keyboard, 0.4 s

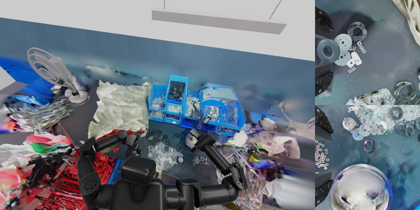R 370 1075 424, -11 99 13, 77 0 63, 58. L -178 1175 421, 0 100 0, 94 0 -35, 45. Camera 1234, 2 75 66, 100 -3 0

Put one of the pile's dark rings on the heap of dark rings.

R> x1 L> d8 w6 i1 x7
